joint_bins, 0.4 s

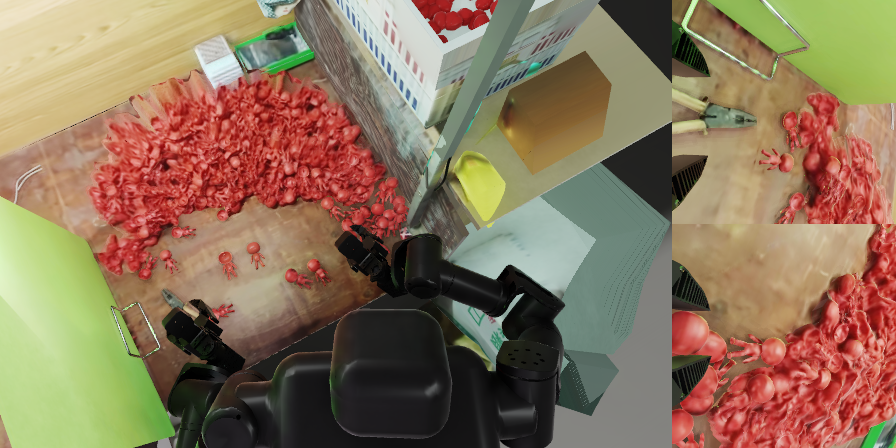R joints -32 -30 58 -126 -63 67 -47, 401 21 67, 64 34 -69, 67 -68 28, 36. L joints 62 22 23 -150 63 18 63, 208 452 84, 48 60 -64, 75 -66 -4, 66. Camera 66 59 1220, 31 0 -95, -4 -100 -1

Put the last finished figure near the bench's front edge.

157 161 127 123 108 132 86 0 128 128 128 128 128 128 128 180
